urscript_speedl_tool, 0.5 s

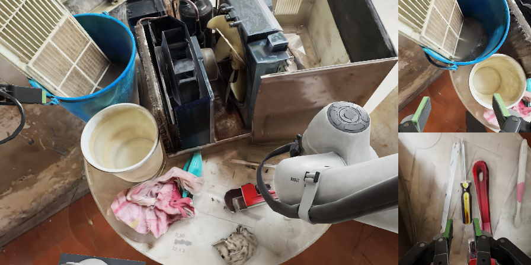R 231 777 225, 0 100 1, 9 1 -100, 34. L -369 444 289, 4 88 48, 100 0 -8, 91. Camera 844, -5 91 42, 100 6 0

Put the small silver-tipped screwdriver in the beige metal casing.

speedl(in_tool([-0.003, 0.010, 0.048, 0.01, 0.00, 0.00]), a=5) # right
rq_move(173) # right
speedl(in_tool([0.000, 0.000, 0.000, 0.00, 0.00, 0.00]), a=5) # left
rq_move(0) # left
